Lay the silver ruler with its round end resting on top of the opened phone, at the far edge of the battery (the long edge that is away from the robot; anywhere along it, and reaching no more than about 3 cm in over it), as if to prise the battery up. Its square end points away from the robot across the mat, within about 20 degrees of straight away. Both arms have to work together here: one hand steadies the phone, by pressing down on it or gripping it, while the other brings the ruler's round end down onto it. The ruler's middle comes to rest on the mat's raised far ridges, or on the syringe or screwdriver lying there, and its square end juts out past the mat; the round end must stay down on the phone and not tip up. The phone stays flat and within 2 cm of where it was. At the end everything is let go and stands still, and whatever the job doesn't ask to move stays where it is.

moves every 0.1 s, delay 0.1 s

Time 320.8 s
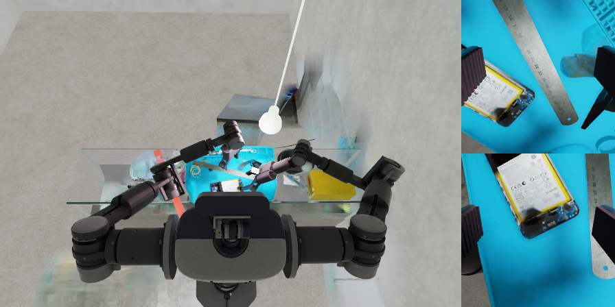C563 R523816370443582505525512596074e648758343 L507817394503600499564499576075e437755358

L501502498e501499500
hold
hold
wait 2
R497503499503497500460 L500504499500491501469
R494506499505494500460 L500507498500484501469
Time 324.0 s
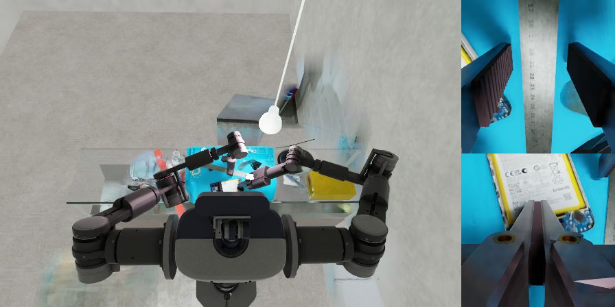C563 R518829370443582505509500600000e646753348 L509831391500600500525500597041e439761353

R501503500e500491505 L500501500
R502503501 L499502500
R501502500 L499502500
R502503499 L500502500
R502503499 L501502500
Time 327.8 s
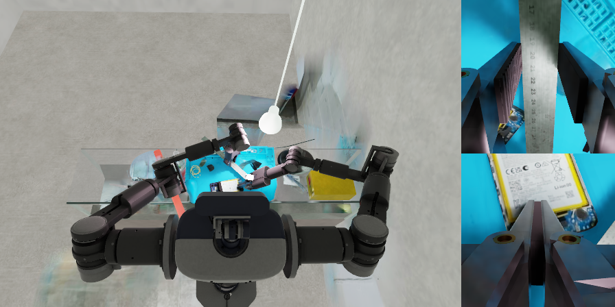C563 R518829370442581505509500600000e647749350 L508823399497600503572500570027e439750360

L497499510500517500490e502502498
L499500507500516500490
L499500507500516500490
L498500507500517500490
L498500507500517500490e500503498
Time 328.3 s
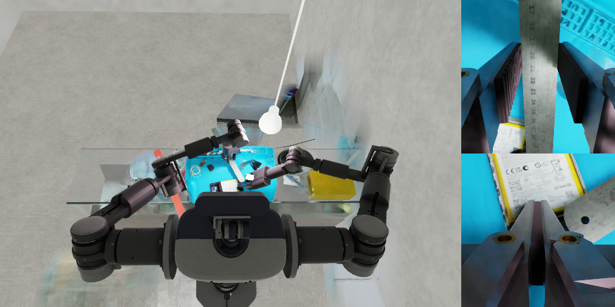C563 R518829370442581505509500600000e647749350 L507823404498600503590500543027e439749360

L498500505500517500490e500506497
L500500502500516499490
L499501502500516500490
L497503502500515500490
L498505502500511500490e500506497
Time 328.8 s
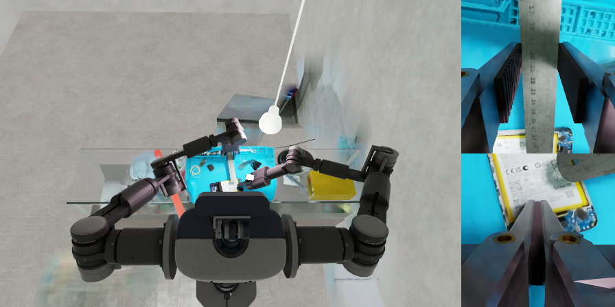C563 R518829370442581505509500600000e647749350 L506823406500600504599500512027e438750360

L498506501499508500490e503508495
L502505498499505499490
L501505499
L499505499
L499504500
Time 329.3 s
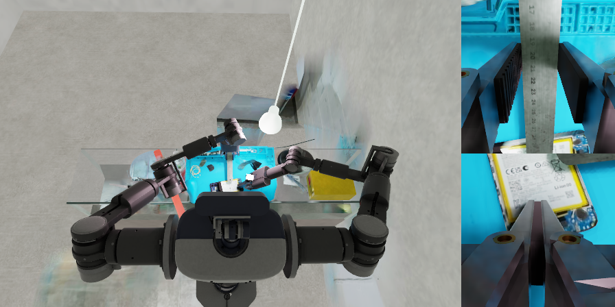C563 R518829370442581505509500600000e647749350 L506825407501600504600499501027e438751359

L500504500
L500504500499500501490e505501497
L500504500
L501503499
L500502500
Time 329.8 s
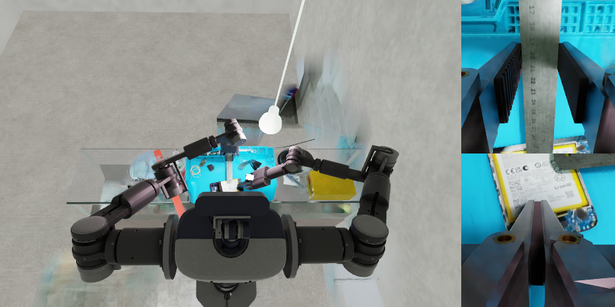C563 R518829370442581505509500600000e647749350 L505827407500600503600500501027e439752359

hold
L500502500
L500503500
L500502500
L500502500
L500503499
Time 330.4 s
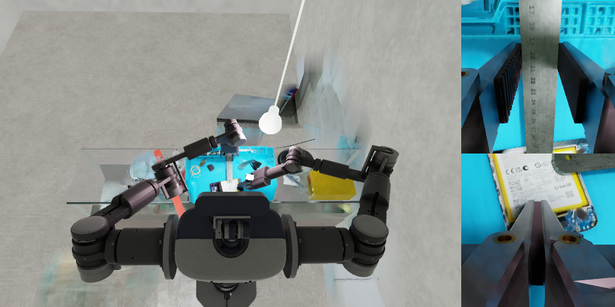C563 R518829370442581505509500600000e647749350 L506828407500600503600500502027e439752359

L500503500
L500503500
L500502500499500500490
L500502500
hold
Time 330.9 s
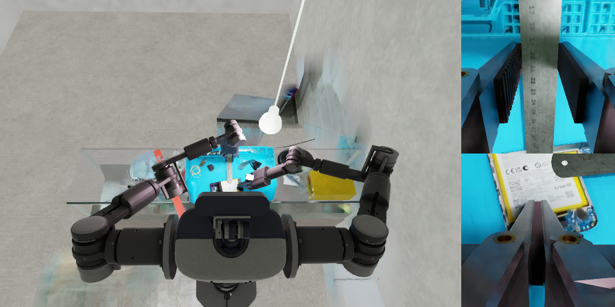C563 R518829370442581505509500600000e647749350 L506830406500600502600500502027e439752359

hold
hold
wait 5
L500500500500500500520
L500500500500500500520
L500500499500500499518
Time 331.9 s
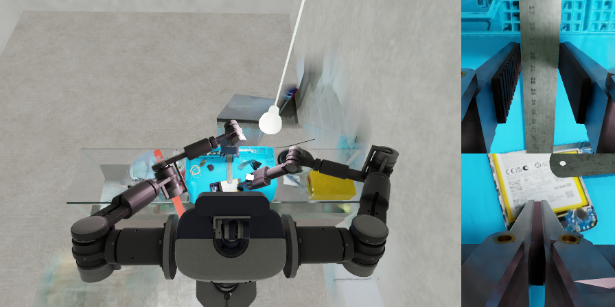C563 R518829370442581505509500600000e647749350 L506831406500600501600500502035e439752359

L500500499500500500505
hold
hold
hold
R500498499 L500495500
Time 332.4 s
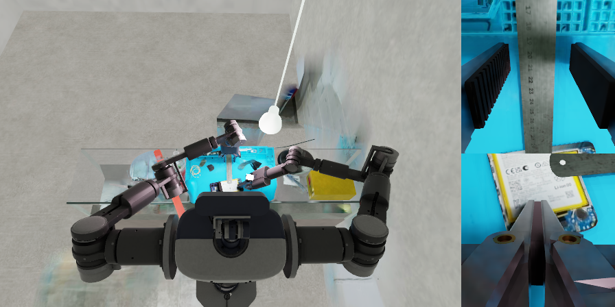C563 R518829370442581505509500600000e647749350 L506831406500600502600500501045e439752359

R499495499 L500490500
R499487499 L501478501
R499481497 L501468501
R502479496e503481508 L501465502
R503478495e505478508 L501467501
